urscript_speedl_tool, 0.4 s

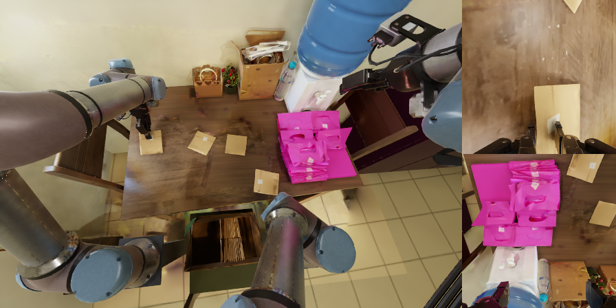R 333 326 331, -2 87 49, -100 2 -8, 88. L -366 736 419, 7 88 -46, 12 -47 -87, 25. Camera 769, 3 91 41, 100 -3 0

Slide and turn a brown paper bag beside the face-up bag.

speedl(in_tool([0.000, 0.000, 0.000, 0.00, 0.00, 0.00]), a=5) # right
rq_move(0) # right
speedl(in_tool([0.000, -0.032, -0.017, 0.01, 0.01, -0.01]), a=5) # left
rq_move(150) # left
